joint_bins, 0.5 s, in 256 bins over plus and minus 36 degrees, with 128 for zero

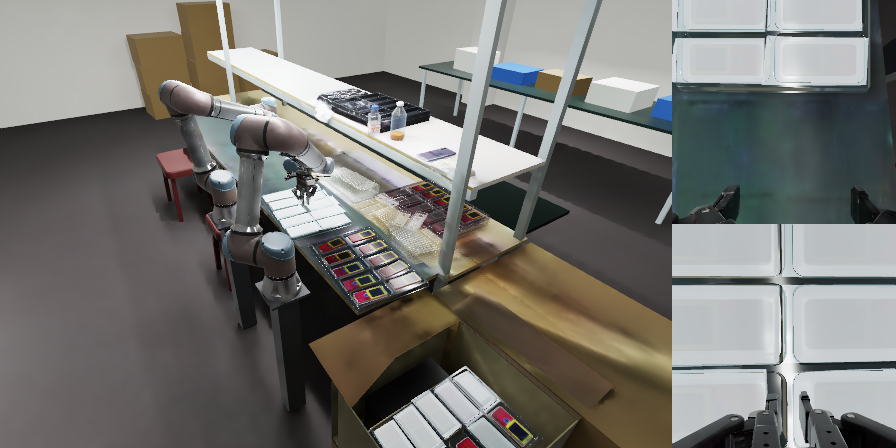R joints 129 -67 106 -128 -90 -44, 356 159 56, 0 0 -100, -99 11 0, 20. L joints 101 -100 123 -113 -90 -72, 355 512 172, 0 0 -100, -99 10 0, 88. Camera -422 -1363 1048, 45 71 -55, 85 -53 0

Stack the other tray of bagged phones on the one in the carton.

128 128 129 127 128 128 58 128 128 128 128 128 128 254
